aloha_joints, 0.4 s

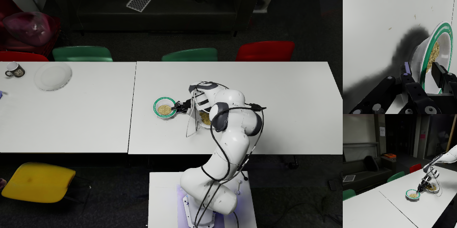R joints -32 43 31 -116 50 139 -46, 567 129 43, 5 78 -63, 6 62 78, 37. Camera -123 156 1364, 45 0 -89, -1 -100 0
[-0.563, 0.757, 0.542, -2.028, 0.871, 2.423, -0.804, 0.42]

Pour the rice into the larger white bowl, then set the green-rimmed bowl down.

[-0.549, 0.796, 0.549, -1.995, 0.900, 2.463, -0.824, 0.43]
